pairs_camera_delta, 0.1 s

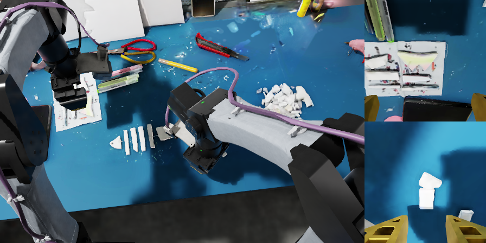R 59 90 709, 3 43 90, 61 -72 33, 30. L -258 -81 720, 3 45 89, 27 86 -44, 82. Camera 719, -3 -44 -90

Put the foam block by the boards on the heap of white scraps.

R: position x=+1 y=+9 z=+20 rotation rx=-0.6 ry=+0.6 rz=+0.1 grip=+1 | L: position x=+0 y=+1 z=+3 rotation rx=-0.2 ry=+0.0 rz=-0.1 grip=+1
